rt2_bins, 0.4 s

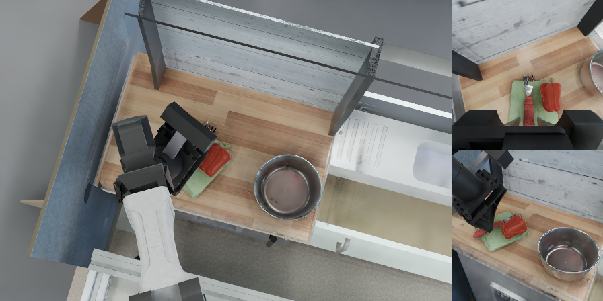R 255 96 30, 51 -23 -83, -42 -91 -1, 36. Camera 58 -47 1422, 17 4 -98, 26 -97 0

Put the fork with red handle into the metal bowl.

0 128 128 127 128 128 128 132
